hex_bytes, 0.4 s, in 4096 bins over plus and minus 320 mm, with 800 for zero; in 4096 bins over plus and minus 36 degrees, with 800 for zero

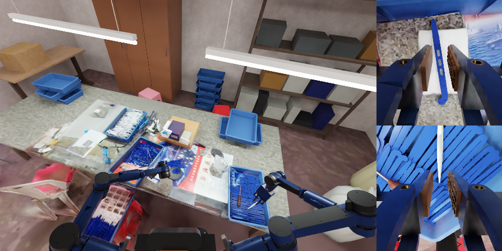R 518 1171 428, -12 99 -7, 50 0 -87, 17. L -251 1230 645, -35 91 21, 51 0 86, 18. Camera 1298, 2 71 71, 100 -3 0

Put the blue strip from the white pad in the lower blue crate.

800800800800800800C757F6801819800800800C08
